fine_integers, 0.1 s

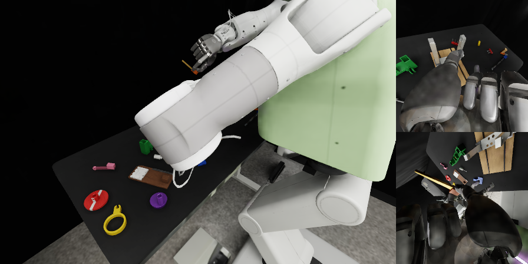R 455 13 329, 36 58 -73, 19 -81 -55, 13, tips -41 -85 194, -41 -105 195, -24 -79 96, -4 -83 91, 16 -88 80. L 374 25 193, 63 -76 -15, -72 -51 -47, 48, tips -48 67 199, -48 125 199, -25 76 99, -5 79 94, 14 82 85. Camera -67 610 564, 53 -62 -57, -76 -65 0
45503,1340,32917,-24649,-914,-5383,1334,-4104,-8497,19353,-4086,-10539,19465,-2394,-7863,9607,-429,-8268,9075,1627,-8833,7957,37377,2463,19316,17155,-14036,18631,4754,-4789,6717,19896,-4788,12517,19946,-2485,7630,9938,-475,7875,9415,1412,8223,8452

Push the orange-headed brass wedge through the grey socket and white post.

45478,1352,32896,-24645,-933,-5385,0,-4113,-8481,19362,-4101,-10581,19482,-2394,-7863,9608,-429,-8268,9075,1627,-8833,7957,35785,-1228,22922,17544,-9260,17636,4719,-4792,6708,19898,-4806,12569,19953,-2485,7630,9937,-477,7877,9412,1412,8223,8452
